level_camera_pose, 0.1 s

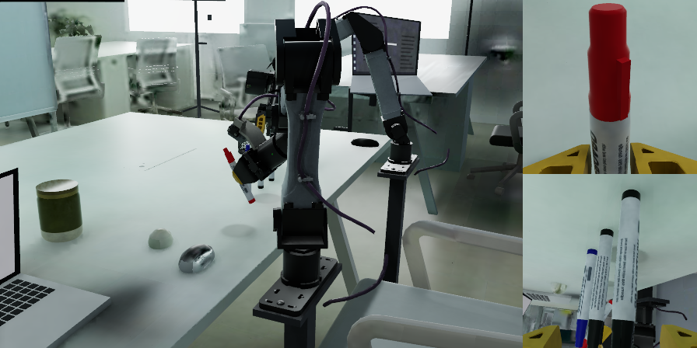R 28 352 1495, -16 70 -69, 99 11 -12, 45. L -45 355 1148, -67 59 44, 47 -12 88, 15. Camera 468, 0 29 96, 100 0 0
R507588624484570431599511488045 L489589537433559544547488588015

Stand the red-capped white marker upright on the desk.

L487579547424533556556487582000
